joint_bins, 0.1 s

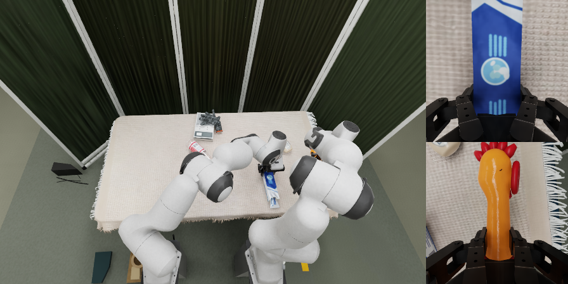R joints -18 5 -20 -132 3 136 -75, 409 -566 168, 0 1 -100, -18 -98 -1, 27. L joints -43 52 -12 -80 2 126 80, 417 -327 26, -15 -3 -99, -6 100 -2, 52. Camera -148 38 1245, 54 -4 -84, -3 -100 3

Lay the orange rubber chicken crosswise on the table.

128 128 128 128 128 128 128 0 128 128 128 128 128 128 128 36
